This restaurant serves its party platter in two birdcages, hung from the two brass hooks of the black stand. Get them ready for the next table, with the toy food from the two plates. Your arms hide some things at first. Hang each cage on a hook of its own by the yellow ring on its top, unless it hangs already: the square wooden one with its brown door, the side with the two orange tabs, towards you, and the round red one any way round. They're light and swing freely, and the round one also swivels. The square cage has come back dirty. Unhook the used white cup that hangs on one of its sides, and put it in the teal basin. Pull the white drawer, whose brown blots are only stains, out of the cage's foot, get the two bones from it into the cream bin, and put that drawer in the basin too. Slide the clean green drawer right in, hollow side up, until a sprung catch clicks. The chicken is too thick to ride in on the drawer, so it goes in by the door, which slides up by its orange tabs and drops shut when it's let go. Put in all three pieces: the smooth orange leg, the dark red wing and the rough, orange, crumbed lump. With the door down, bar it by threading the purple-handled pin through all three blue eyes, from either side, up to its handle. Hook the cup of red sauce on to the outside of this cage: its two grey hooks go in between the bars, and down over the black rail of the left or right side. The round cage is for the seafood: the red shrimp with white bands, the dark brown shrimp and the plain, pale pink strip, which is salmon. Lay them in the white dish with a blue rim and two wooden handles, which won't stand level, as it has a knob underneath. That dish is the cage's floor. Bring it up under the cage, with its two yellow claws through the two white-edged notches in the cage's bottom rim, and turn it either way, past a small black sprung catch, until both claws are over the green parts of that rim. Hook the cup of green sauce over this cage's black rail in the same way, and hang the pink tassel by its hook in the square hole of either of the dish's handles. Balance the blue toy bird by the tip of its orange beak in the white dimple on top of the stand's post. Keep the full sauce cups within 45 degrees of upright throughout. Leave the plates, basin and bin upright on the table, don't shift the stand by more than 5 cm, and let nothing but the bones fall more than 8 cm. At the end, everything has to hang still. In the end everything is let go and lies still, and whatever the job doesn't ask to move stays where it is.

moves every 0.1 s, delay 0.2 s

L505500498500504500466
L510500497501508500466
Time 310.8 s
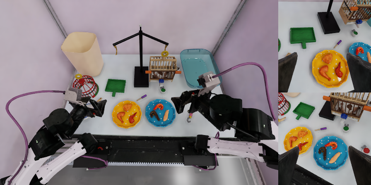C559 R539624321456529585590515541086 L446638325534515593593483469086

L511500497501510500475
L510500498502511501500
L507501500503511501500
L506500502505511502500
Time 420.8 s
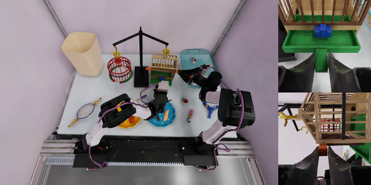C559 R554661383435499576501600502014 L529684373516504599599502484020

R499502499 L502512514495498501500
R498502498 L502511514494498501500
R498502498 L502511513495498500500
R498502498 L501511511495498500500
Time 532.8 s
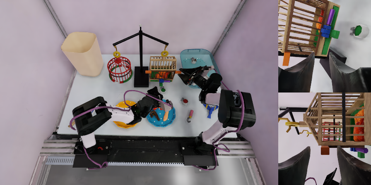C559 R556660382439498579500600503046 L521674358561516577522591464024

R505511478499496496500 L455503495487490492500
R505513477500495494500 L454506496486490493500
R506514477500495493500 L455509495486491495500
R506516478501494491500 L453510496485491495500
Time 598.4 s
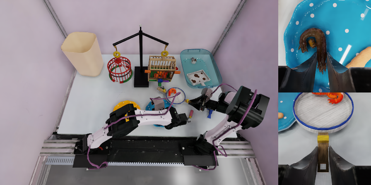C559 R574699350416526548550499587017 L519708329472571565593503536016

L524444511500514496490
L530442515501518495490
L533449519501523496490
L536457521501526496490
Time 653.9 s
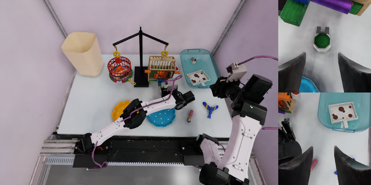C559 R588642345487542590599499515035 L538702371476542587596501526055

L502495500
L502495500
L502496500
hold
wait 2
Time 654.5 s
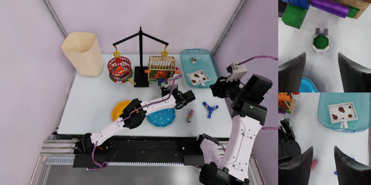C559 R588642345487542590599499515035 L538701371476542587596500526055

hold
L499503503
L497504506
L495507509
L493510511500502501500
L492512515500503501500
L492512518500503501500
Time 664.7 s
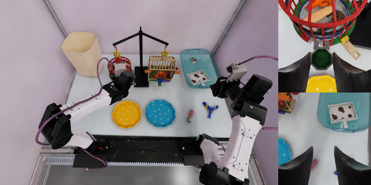C559 R588642345487542590599499515035 L467668371483546587598504517036

L501490503503499498490
L501492502
L500496501
hold
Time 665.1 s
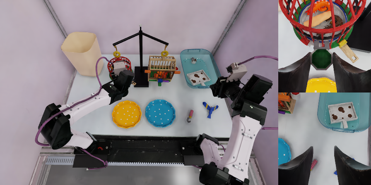C559 R588642345487542590599499515035 L467665372484544588598501518036

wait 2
L499500500499500501490
L499500501498500501490
L499500502497501501490
L498503502495501502490
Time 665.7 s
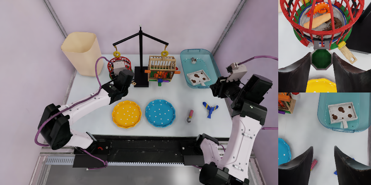C559 R588642345487542590599499515035 L467664372484543589598500518036

L499507501494502503490
L501510500494503503490
L502513501494503503490
L502515503494503503490
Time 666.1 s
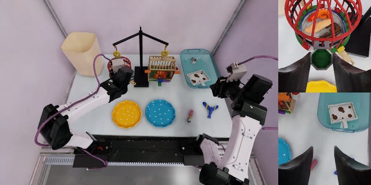C559 R588642345487542590599499515035 L467661374483542589598499519036

L501515505495503503490
L502516506495503503490
L502516506495503503490
L503515507495503502490
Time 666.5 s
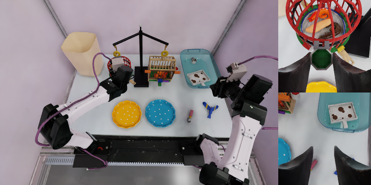C559 R588642345487542590599499515035 L466661375483542589598500519036

L504514507496503501490
L504512506496502501490
L505512504497502501490
L506511503497503500490
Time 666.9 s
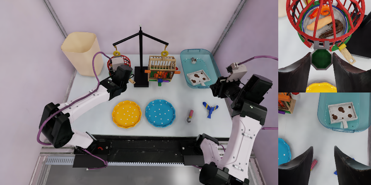C559 R588642345487542590599499515035 L465662376482543588598501519036

L505513502497503501490
L505514502497503501490
L505517502497502501490
L504519501497502500490
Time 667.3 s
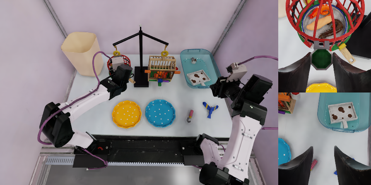C559 R588642345487542590599499515035 L465662376482544588598501519036

L503521500497502500490
L502522499497502501490
L501523499496502501490
L501522498496501501490
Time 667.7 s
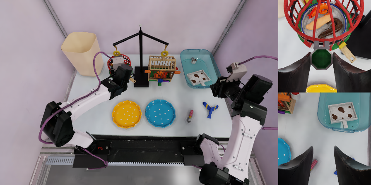C559 R588642345487542590599499515035 L466662377483543589598501518036

L501520498496501501490
L501520498496501502490
L501519498496501502490
L501519498496501502490
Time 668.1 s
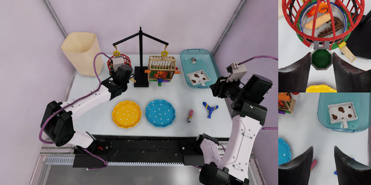C559 R588642345487542590599499515035 L466663377483543589598500518036

L500517497496501501490
L501510498
L501503499
L500503499
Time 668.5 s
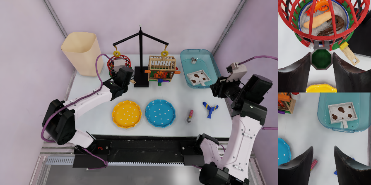C559 R588642345487542590599499515035 L466668377483545588598502518036

L500502499
L499502499
L499502498
L499502498
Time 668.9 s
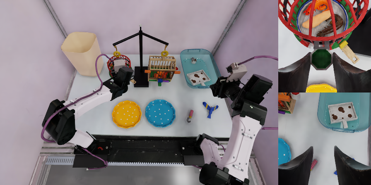C559 R588642345487542590599499515035 L466668377484546588598502517036

L499502499
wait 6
L500500499
L500499499
L502497498
L503495498500501501490
L504493498
L504490499
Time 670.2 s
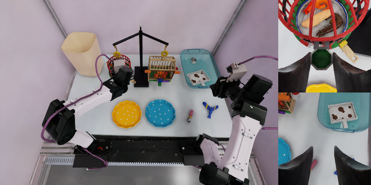C559 R588642345487542590599499515035 L466668377484546587598501518036

L504488501
L505485503
L506482505504501498490
L507481505504501498490
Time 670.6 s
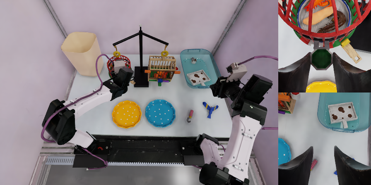C559 R588642345487542590599499515035 L465670376482549586598505517036

L507481506505500497490
L507481506505500497490
L507481506505500497490
L507481506505500497490
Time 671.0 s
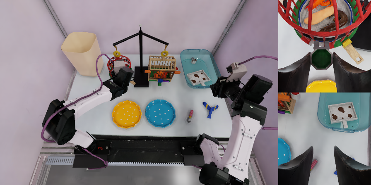C559 R588642345487542590599499515035 L465670375483549585598506517036

L506483506505500497490
L504488504504500498490
L502494502
L501495501
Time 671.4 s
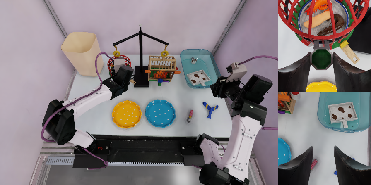C559 R588642345487542590599499515035 L466667377484548586599503517036

L501496501
L500496501
L499496501
L498497501
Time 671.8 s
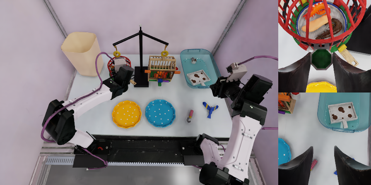C559 R588642345487542590599499515035 L467666377484547587599502516036

L498498500
hold
hold
hold
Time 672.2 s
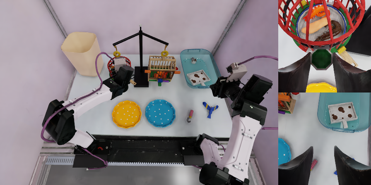C559 R588642345487542590599499515035 L467666377484546587599502517036

L499500499
L499501499
L497504500
L496506501
L496509501
L497512499
L497514499
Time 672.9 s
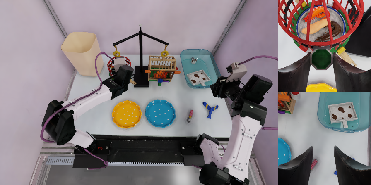C559 R588642345487542590599499515035 L467665377484545588599501517036

L497514499
L497513500
L497513500498500502490
L497512499497500502490
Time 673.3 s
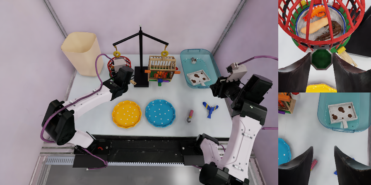C559 R588642345487542590599499515035 L467666377485545588599500517036

L497512499497500502490
L497512499497500503490
L497512499497500503490
L496512499497500503490
L496512499497500503490
L497511499497500502490
L498508500
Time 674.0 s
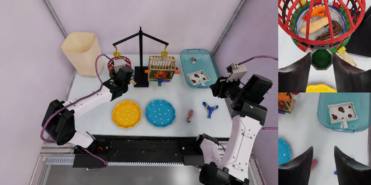C559 R588642345487542590599499515035 L467667377485544588599500517036

L500506501
L500505500
L501503500
hold
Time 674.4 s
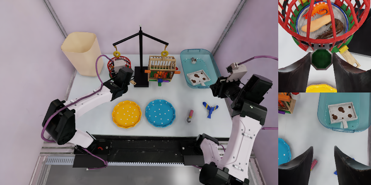C559 R588642345487542590599499515035 L466669377484545588598502518036

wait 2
R501506498497503501500 L501501499500501500514
R503511497494506501500 L501501499500501500514
R503519495490509502500 L501501499500501500513
R501526492485511504500
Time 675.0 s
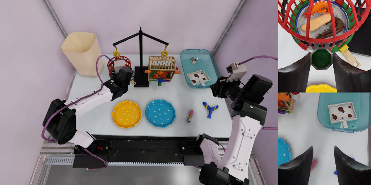C559 R589642345488542590599499514035 L466669377483546587598502518041

R498534491481512505500 L500498496500500500500
R496541490478513506500 L500496491
R495544489476514506500 L501493485499500501500
R495546488475515506500 L502490479499501501500
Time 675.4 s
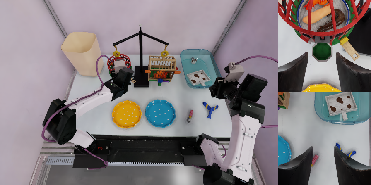C559 R588647344493551586600501507035 L466670377484546587598503517048

R496546487474515506500 L499482472499503501500
R496545487474515505500 L495474468501505499500
R496545486474515505500 L481472466501507499500
R494544485475515504500 L472474466500510500500
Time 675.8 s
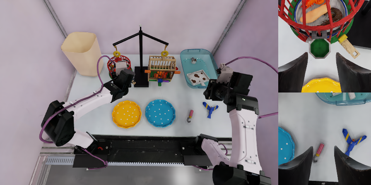C559 R585659343497568573600507497035 L467669373486548587599505514048

R497532486482512503500 L478483475498509501500
R497528487484511502500 L475487478498510501500
R498526488484511502500 L472491480497510502500
R496527489484510502500 L468495478497511502500
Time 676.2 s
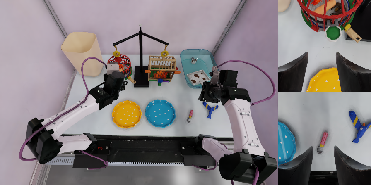C559 R583670341499582557599510487035 L461661364492546588600502507048

R495531488481509503500 L466487477499512500500
R495531486481510502500 L468484478500514499500
R495528487483509502500 L473488480499514500500
R494529486482509502500 L474489479499514500500
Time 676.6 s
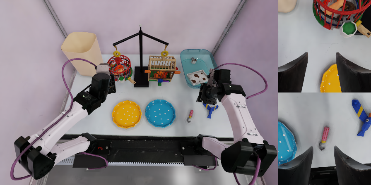C559 R582677340501590545597511477035 L449657359499546589600502500048

R494530484481510502500 L475490479499515500500
R495527485482509501500 L480492481499514500500
R495530484480508501500 L479490480500514500500
R494531483479508501500 L481488481500516500500
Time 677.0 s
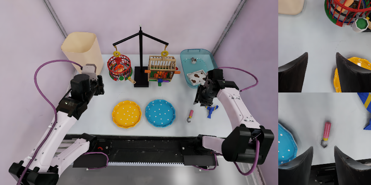C559 R580685339500595531594510469035 L437652355504545589600501495048

R496525484482507500500 L488489484500514500500
R496522484484506500500 L486484486502512499500
R497516484487505499500 L491479488504512499500
R498515485487505499500 L487477489505509499500
